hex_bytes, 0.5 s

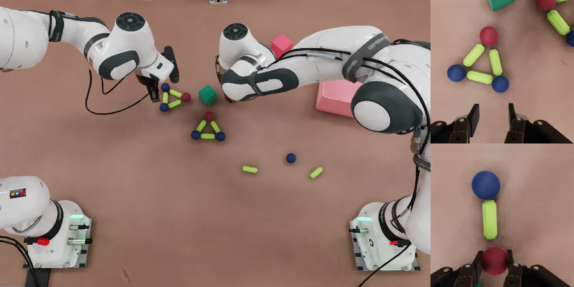R 50 1006 583, 0 100 -2, 50 -1 -87, 35. L -217 924 544, 0 100 0, 27 0 -96, 42. Camera 1032, 0 93 36, 100 0 0

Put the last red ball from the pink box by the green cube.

8068047FC800800800FFF800800800800800800877
